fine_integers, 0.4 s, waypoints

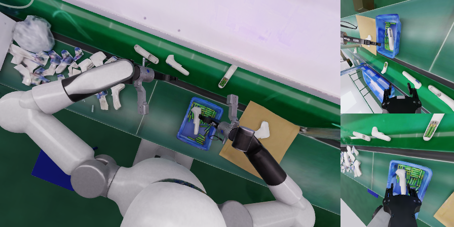R 321 -93 134, 17 45 -88, 16 -89 -42, 50. L 421 138 210, 28 -54 -79, -13 80 -59, 58. Camera 252 72 1005, 3 1 -100, 36 -93 0
32084,-9277,13429,-26680,-1661,-2810,5034,42051,13753,20990,-3144,27567,-8816,5811

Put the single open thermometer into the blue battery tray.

32601,-9255,13880,-26653,-1658,-2910,5110,42027,13725,20997,-3134,27562,-8846,5812
